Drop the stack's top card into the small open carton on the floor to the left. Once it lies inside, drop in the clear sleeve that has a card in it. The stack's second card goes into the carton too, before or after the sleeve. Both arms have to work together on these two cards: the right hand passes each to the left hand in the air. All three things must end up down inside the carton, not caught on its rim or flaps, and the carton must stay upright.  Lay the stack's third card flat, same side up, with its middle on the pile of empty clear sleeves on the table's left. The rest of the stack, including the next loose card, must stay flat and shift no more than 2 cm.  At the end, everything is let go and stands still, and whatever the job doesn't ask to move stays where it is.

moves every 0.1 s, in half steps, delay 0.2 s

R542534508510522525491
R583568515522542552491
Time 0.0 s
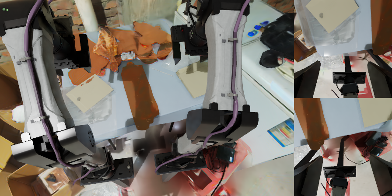C558 R536603355493588548599502511087 L439603342494587549599499513087

R612590524532558573484
R605572543549558579490
R593558562561554580484
R595554566565556580490
R603552565565558580484
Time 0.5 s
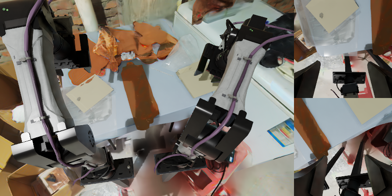C558 R557624353485582556590534473068 L439603342494587549599499513087

R609554566563558580490
R617556564561560582485
R621554561561562580490
R614546556556554569487
R604540549553548559493
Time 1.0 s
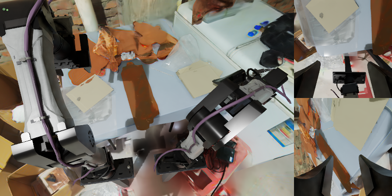C558 R582648360487552585534582455042 L439603342494587549599499513087

R573538542545532538494
R545538532536518521500
R518540526528504506500
R504548520522496500500
R495528514516494497500
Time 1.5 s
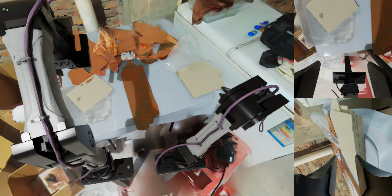C558 R595666366499534594498594466034 L439603342494587549599499513087

R491506507512494497500
R492484505510492495500
R492484505510492497500
R488488503508492499500
R488488503506492501500
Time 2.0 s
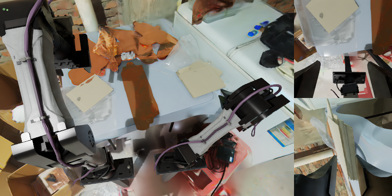C558 R596671367500530595499595470034 L439603342494587549599499513087

R488494501504494502500
R490498501502496502500
R494500501
R494502501
R496504500
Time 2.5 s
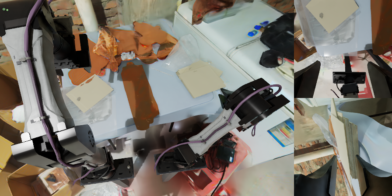C558 R596669367498527596500596473034 L439603342494587549599499513087

R498504500
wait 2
R487508509500494502500
R474516520500490502500
R462516527500486502500
R461512529500484500500
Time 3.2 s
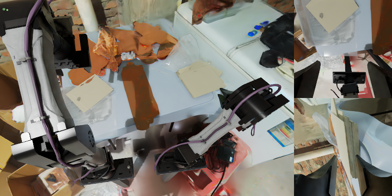C558 R594670368496527596500596473034 L439603342494587549599499513087

R476502520502488498500
R489500513502494496500
R501496508502498496467
R505490506502500496467
R506480504508500497484
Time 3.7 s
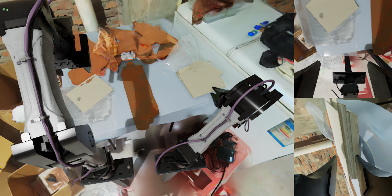C558 R587672372488528595500596472025 L439603342494587549599499513087

R506472503512500499500
R506460503518502502500
R506454501522502502500
R499436486520502504499
R495422469518502504499
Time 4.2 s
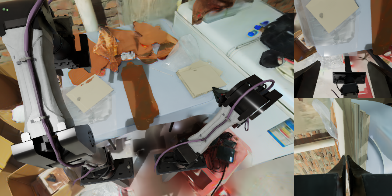C558 R587668373487521597502598479002 L439603342494587549599499513087

R470414471514502501500
R454402480514502497500
R417406509513502493500
R385422534509502493500
R365438551505506492500 L499520516516484481494
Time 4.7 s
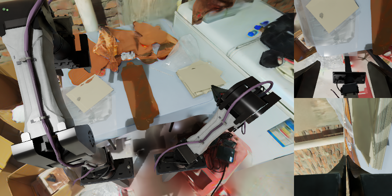C558 R577656368485513598497599487002 L439603342494587549599499513087

R373444557505514492500 L497542532531468461494
R389446555505522492500 L498552546547454444489
R397446553504526494500 L497534562561448439493
R400450546504528494500 L501516576571446440489
R398460539500530498500 L501510584576446438493
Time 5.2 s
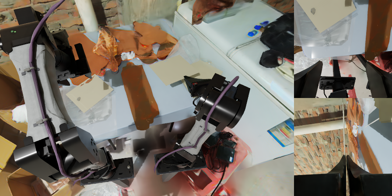C558 R543648376474513596501599487002 L438615343501585553594481530077

R399474527496532500500 L499506586576446436489
R400480522494534499500 L494502588578446436493
R403484512494534499500 L490494588578444438489
R403484508496536500500 L487488585579444441493
R403480506498536498500 L481478585579442441489
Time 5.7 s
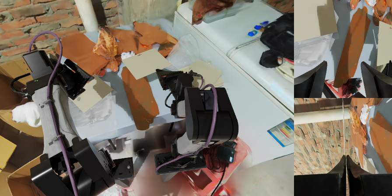C558 R506642379472514595504599487002 L439633353503561579557434549060

R399468507502536498500 L479472582581440441493
R396460513504536500500 L473468582581438443489
R394466513502536500500 L471472580581436443493
R448478520502536500500 L467454561568452462495
R500480524502534500500 L466424541556466481500
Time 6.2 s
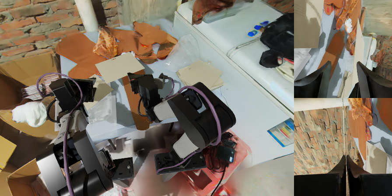C558 R477642374473517595506599484002 L439646362491539592513409540045

R518472522506524504500 L482408527547484496500
R518470522506520503500 L488420517534492501500
R516470519506516503500 L493446509522494502500
R512470519506514503500 L496462506516496501500
R511474515504512502500 L497466506514498503500
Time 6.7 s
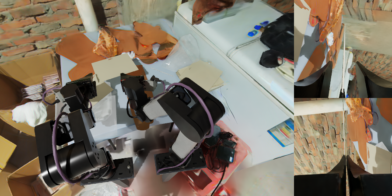C558 R472642375482518597506598483002 L435643368478522595495402521043

R509482511504508502500 L498472504512498503500
R508490505 L500480502508500503500
R504492500 L500488502
R502494500 L500494500
R502494500
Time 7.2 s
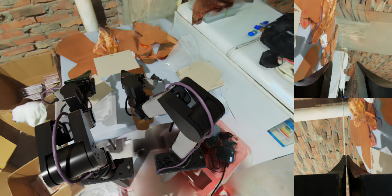C558 R473640377487516598504599484002 L434639369477516596496401515043

R500494500
R500494500
R500494500
R500494500
R498496498
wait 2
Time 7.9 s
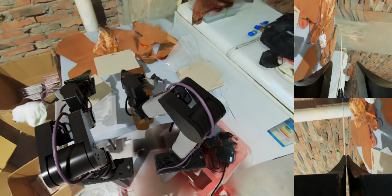C558 R473639377487516598504599484002 L434639369477515596496401515043

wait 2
L516502503498504500500
L529502509498508500500
L543504510498512500500
L547508510498514498500
L545508510498512498500
L545508508498512500500
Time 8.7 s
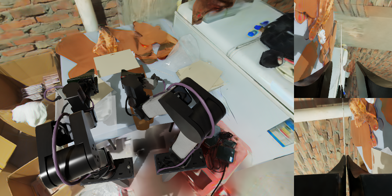C558 R473639377487516598504599485002 L439638370481515597497401514043

L534508507498510500490
L520508504498506500490
L506508503498502500461
L506508503498500500467
L504508502498500498483
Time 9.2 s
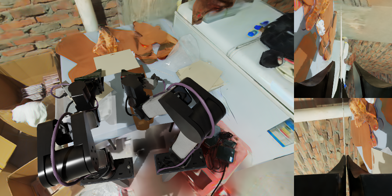C558 R473639377487516598504599485002 L446638371488515598498401515025

R502508500 L504508502
R502508500 L504508502
R502508500 L504508502
R500508500 L504508502
R500508498 L504508500
R500508498498500496530 L504506500
R500508500498500496530 L502506500
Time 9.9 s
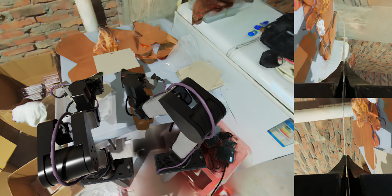C558 R474638377487515598502599486001 L446638371488515598498401515001

R500508500498500498522 L500506500
R500508498 L496506498
R500506498 L496504498
R500506500 L496502498
R500506500 L496502498
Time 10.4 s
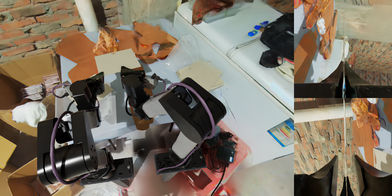C558 R474638377487515598503599486030 L447639371489515598497401515002

R530506499498500498505 L448502469497486494500
R560506497498500498505 L399504439493474485499
R592508502493496487507 L359502414492464477499
R607498511492492479500 L360500406490466473499
R618504524482480452500 L375512407487472467499
R624524531468468427500 L383522408483474462499
R627542535458458408500 L383518412485476463499
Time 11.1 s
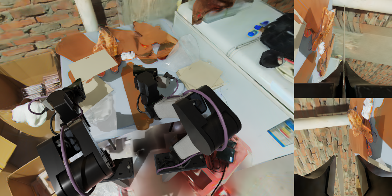C558 R494637380492518598510598483038 L418638356463519591484402514002

R619538538452450402500 L379502415489476465499
R616540534451446397500 L383502414491474465499
R620552530445446395500 L389520410489474463499
R628566529441448395500 L400534401489472461499
R638562526443450395500 L403540395489470461499
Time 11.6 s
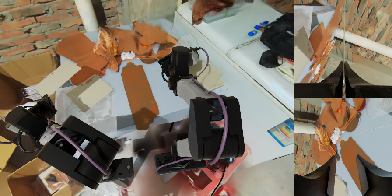C558 R522639391497542591559574468038 L391639338446531578464407512002

R646554527445452397500 L411546388489468461499
R652546529447456397500 L418548385489466461499
R625548521455464418500 L426558375489464461499
R598554508461474436500 L431564370487462461499
R563560495467484459500 L434570362487458461499
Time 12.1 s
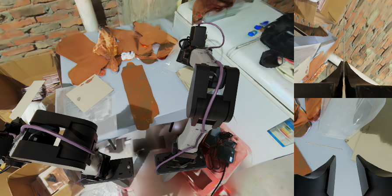C558 R549647400509567574595515474038 L369647314435548559442418503002

R543558496472490476500 L436574358485456461499
R530556499479496486500 L440578360485456461499
R524554502481500492500 L442582362485458461499
R522536502488504495500 L450596377487460463499
R520520504492504495500 L459606390489462463499
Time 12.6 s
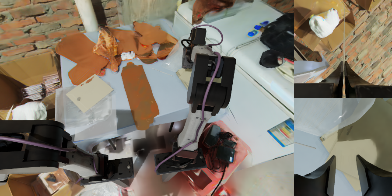C558 R556659400515577562599492486038 L353660286432565534428431487002

R520504506496506496500 L473624411493466467499
R520500506498506496500 L478632426494470471499
R518516504494506496500 L483642442496474478499
R518532502490506497500 L480646454495478486499
R516538499488504499500 L481650468495482494499
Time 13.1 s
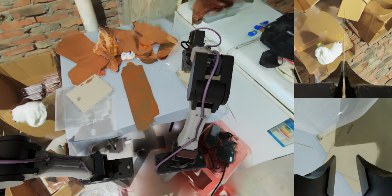C558 R557663400516579559599491487038 L346688268443581516419448474002

R512536497490504499500 L480654474494484497499
R512528499492504499500 L480656480494486501499
R512524499492504499500 L475654484494488503499
R512518501494504497500 L473654486494488503499
R512512501 L475656488494488503499
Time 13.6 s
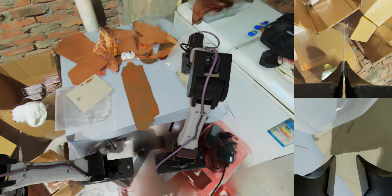C558 R557669399515582555599490487038 L347723265448585509418454467002

R512506501 L479600492496492504499
R510504501 L486548497
R510504503 L486504499
R510504503 L482492496
R508504503 L488498499
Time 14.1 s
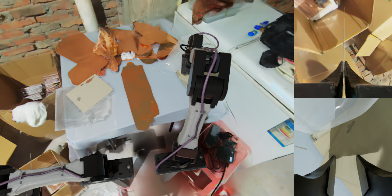C558 R558670399516583554599490486038 L346743264447585505420452464002

R506504501 L494500501
R504504498 L496502502
R504504496 L504504504
R502504496 L508506503
R502504496 L508506503501500494499
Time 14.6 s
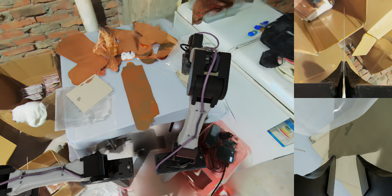C558 R558670399517582554598489486038 L344742263445583504422450464002

R500504496 L508506503
R500504496 L506504501
R500504496 L504502500
R500504496
R500504496
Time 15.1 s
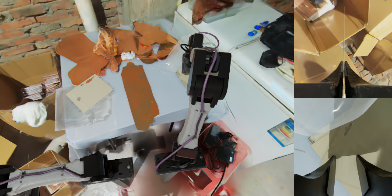C558 R559670399517583554598489485038 L345743264447585504420452464002

R500502496
R500504496
R500502496
R500502498
R500502498
R498502498
R498502498
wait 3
R500506498 L509498485
R500510496496500502500 L523498470
R500510496 L520498474
R500510496 L520498480
R498510496 L511496493500504502540
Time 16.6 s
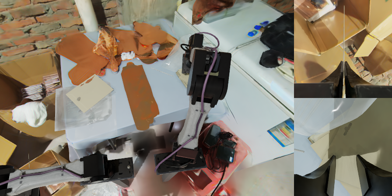C558 R559670399517583553598489485038 L346743262447585504420452464002

R498510496 L508494503500506502540
R500508498 L508494503502506502531
R498508498 L506494503
R500508498 L504494502
R498508496 L498492498
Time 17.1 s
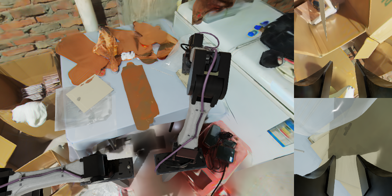C558 R559670399517583553598489485038 L347744260448586503420453464041

R498508496 L494492497
R498508496 L492492497
R498508496 L492492497
R498508496 L492426495498506504500
R500508496 L491362493496512504500
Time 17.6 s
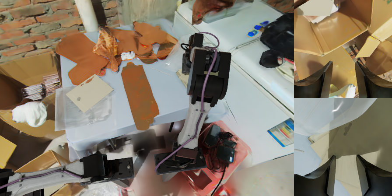C558 R559670399517583553598489485038 L348744261448585505419453465042

R498508496 L485306489494518505500
R498508496 L479288486491520507500
R498508496 L501306494494522499500
R500508496 L530336505497524486500
R498508496 L546360520498528480495
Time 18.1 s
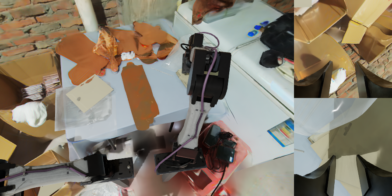C558 R559670399517583553598489485038 L340703257437577504424439475042

R498508496 L550366530498530480495
R498508496 L550370552495538486500
R498508496 L550372571491544491500
R498508496 L565392606486556497500
R498508496 L573408635484566503500
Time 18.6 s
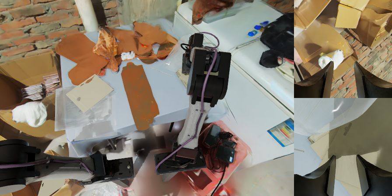C558 R559670399517583553598489485038 L344671259438577510422438493038

R498508496 L586428666481576506500
R498508496 L601448681477582508500
R498508496 L607462684475584510500
R498508496 L605462682473584514500
R498508496 L599464675472584518500
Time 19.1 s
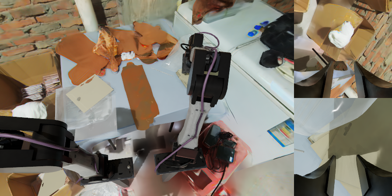C558 R559670399517583553598489485038 L355652286437573527435431532038

R498508496 L598468671472582520500
R498508496 L592482663472582526500
R498508496 L585490656471582530500
R498508496 L571498651473582538500
R498508496 L559500650474584548500
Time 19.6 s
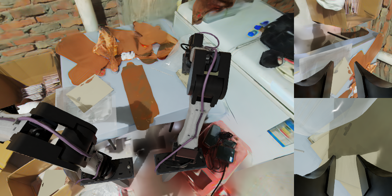C558 R559670399517583553598489485038 L374643324448568552478431569038

R498508496 L543504654479588556500
R498508496 L529512659483590563500
R498508496 L522522661486592565500
R498508496 L526524663490594565500
R498508496 L523532651495586560500
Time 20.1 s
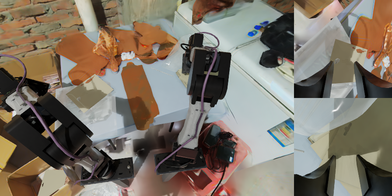C558 R559670399517583553598489485038 L390645354467564569540443572038

R498508496 L520540636497576554500
R498508496 L511562603499556540500
R500508496 L503578579501538530500
R498508496 L497592558502522518500
R498508496 L494602548505512512500
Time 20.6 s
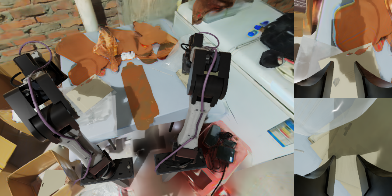C558 R559670399517583553598489485038 L396655377485561577583465544038

R498508496 L499592534503508506500
R498508496 L504576524502506502500
R498508496 L504550522502506502500
R498508496 L506540521504504502500
R498508496 L509548517
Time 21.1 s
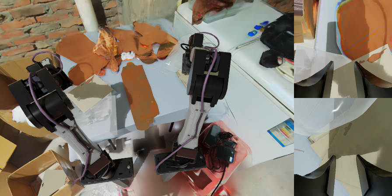C558 R559670399517583553598489485038 L394669381486560579587470539038

R498508496 L513560513
R498508496 L528554506
R498508496 L544544498
R498508496 L555534495
R498508496 L555518495
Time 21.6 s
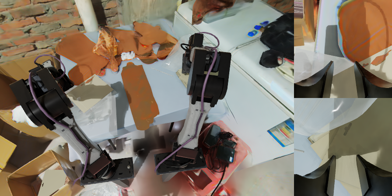C558 R559670399517583553598489485038 L395673381485558580588471538038

R498508496 L557510491
R498508496 L559510487
R500508496 L557510487496496496500
R498508496 L553510487496496496500
R498508496 L541508489496494496500
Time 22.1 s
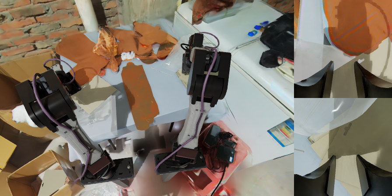C558 R559670399517583553598489485038 L404675379487558581589471534038

R498508496 L531506495496494496500
R498508496 L518488500496494496500
R498508496 L512472501496494496500
R498508496 L508426501496494496500
R498508496 L506384503496494496500
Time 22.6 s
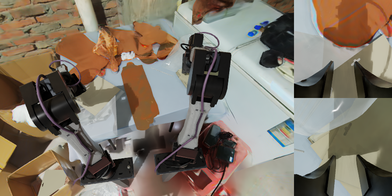C558 R559670399517583553598489485038 L410673377488558581590471534038

R498508496 L503402506498494498500
R498508496 L503442506496494498500
R498508496 L510500497491494493500
R498508496 L512526495487496489500
R498508496 L510520501491496491500
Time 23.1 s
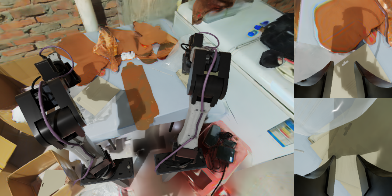C558 R559670399517583553598489485038 L410656378486554583590472533038

R498508496 L508516503493496493500
R498508496 L503512506494496496500
R498508496 L499508506496496496500
R498508496 L496506506
R498508496 L498506502
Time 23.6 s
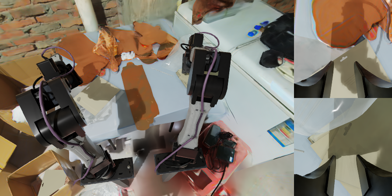C558 R559670399517583553598489485038 L411658377487558580589471536038

R498508496
R498508496
R498508496
R498508496
R500488498504500500500 L539498491493514532500
R500468502508500499500 L578498483487528561500
R500450504514500497500 L611496471483542587500
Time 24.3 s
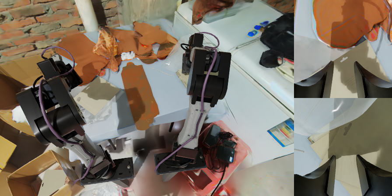C558 R559670399517583553598489485038 L411659377486559579588471537038

R501430506518500498500 L609480465485546601500
R501412508522500496500 L585466467491542610500
R501394510529498494500 L573466468492540614500
R499390516531498495500 L571470466492538616500
R497396516530498497500 L569470466492536616500
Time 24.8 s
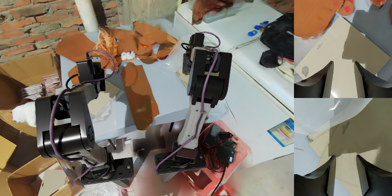C558 R559668399518583553598489485038 L439662373483563576598518506038

R495410514526498496500 L567466466494536614500
R493418511524498496500 L567460468494534614500
R471428514522492498500 L553470470497528600500
R450436518520486498500 L540488473496520590500
R434448520516482499500 L504518476499506564500
